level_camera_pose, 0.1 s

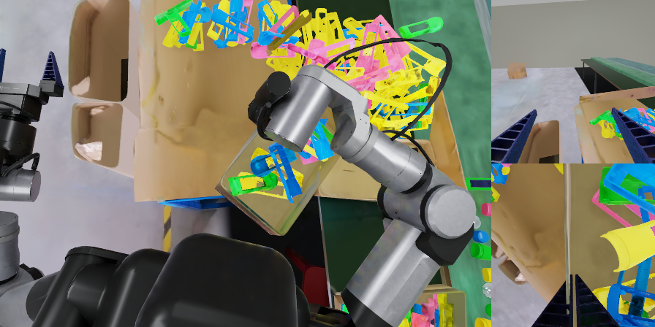R 46 668 227, -11 96 27, 75 26 -60, 6. L -471 532 346, 6 -7 100, 100 1 -6, 103. Camera 1015, 0 98 20, 100 0 0
R512667307489596527575526440006 L382633337506493600600501494103

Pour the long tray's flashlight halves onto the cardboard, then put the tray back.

R492677312486595527581526448000
